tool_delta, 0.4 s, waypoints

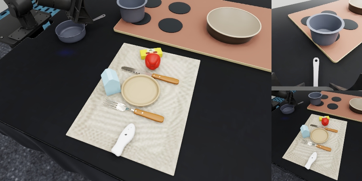R -205 416 663, 76 48 43, 49 -1 -87, 52. Camera 468, -1 82 58, 100 2 0

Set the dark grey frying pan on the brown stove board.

R481500515498498502501
